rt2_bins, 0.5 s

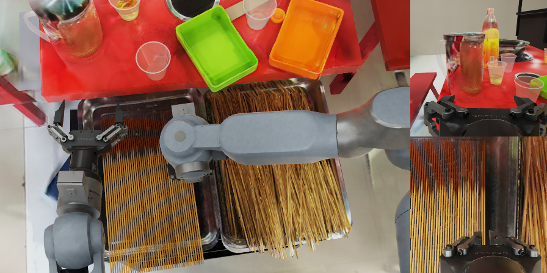R 386 33 54, 0 0 -100, -4 -100 0, 13. L 540 202 222, 94 -16 -28, -18 -98 -2, 103. Camera 117 54 1287, 28 -5 -96, -18 -98 0

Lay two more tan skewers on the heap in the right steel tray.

0 128 126 119 128 128 128 219 128 128 128 128 128 128 0
